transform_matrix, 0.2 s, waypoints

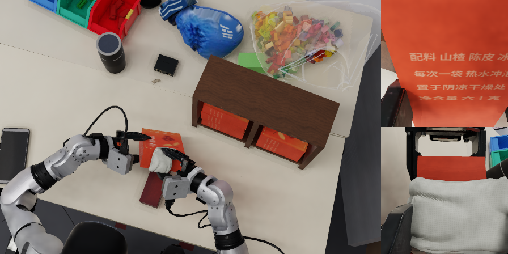R 294 -30 174, 27 91 -32, 74 1 67, 56. L 326 27 123, 40 -79 -46, -78 -2 -63, 49. Camera 42 -174 1392, 28 8 -96, 30 -95 0
right matrix: -0.610 0.744 0.271 0.294 0.418 0.012 0.908 -0.030 0.673 0.668 -0.319 0.174; gripper: 0.056
left matrix: -0.484 -0.779 0.398 0.326 -0.610 -0.025 -0.792 0.027 0.627 -0.626 -0.464 0.123; gripper: 0.049

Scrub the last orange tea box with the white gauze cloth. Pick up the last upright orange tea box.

right matrix: -0.609 0.748 0.263 0.290 0.413 0.015 0.911 -0.017 0.677 0.663 -0.318 0.172; gripper: 0.016
left matrix: -0.482 -0.785 0.389 0.326 -0.602 -0.025 -0.798 0.024 0.636 -0.619 -0.461 0.124; gripper: 0.006
